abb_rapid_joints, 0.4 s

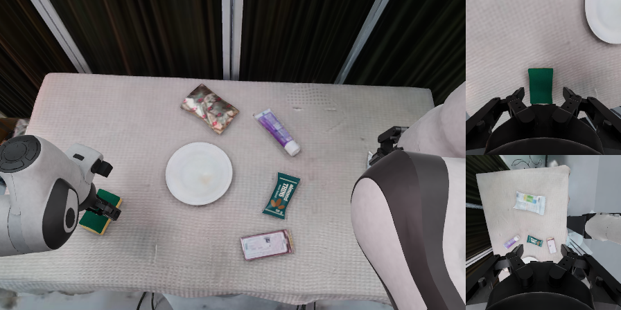R joints 0 -42 1 -152 1 113 46, 340 -247 333, 5 0 -100, -100 1 -5, 85. L joints 13 2 -4 -164 -1 165 -15, 346 305 54, -1 -1 -100, -35 -94 1, 85. Camera 173 -21 848, 38 2 -92, 6 -100 1
T_ROB_R: MoveAbsJ [-0.3,-41.6,0.7,-152.4,0.6,113.5,45.6], vmax, fine, tool0;
T_ROB_R: g_MoveTo 85.0;
T_ROB_L: MoveAbsJ [13.2,2.1,-4.3,-163.9,-0.6,165.4,-15.0], vmax, fine, tool0;
T_ROB_L: g_MoveTo 84.8;

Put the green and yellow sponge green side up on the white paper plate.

T_ROB_L: MoveAbsJ [12.7,7.0,-2.8,-163.0,2.6,169.5,-17.0], vmax, fine, tool0;
T_ROB_L: g_MoveTo 84.6;
